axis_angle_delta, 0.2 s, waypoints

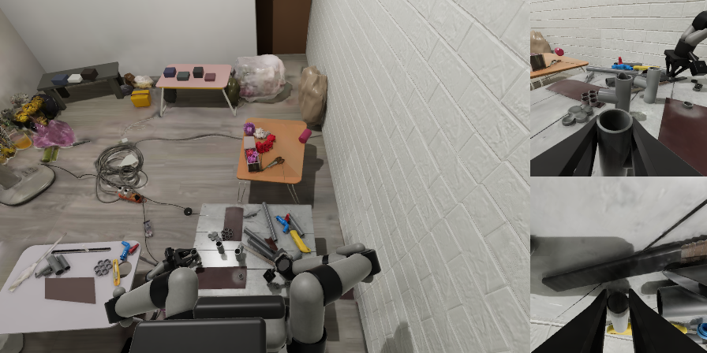R 309 -154 12, 20 -26 -94, 79 61 0, 21. L 348 269 74, 42 -91 1, -91 -42 0, 30. Camera -119 -55 1183, 63 0 -77, -2 -100 -1

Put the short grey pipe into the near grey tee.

right position: 0.2 1.4 3.3; rotation: 0.85 0.47 0.24 2.9; gripper: 1.1
left position: -0.1 0.1 -0.2; rotation: 0.23 0.96 0.14 0.7; gripper: 1.9
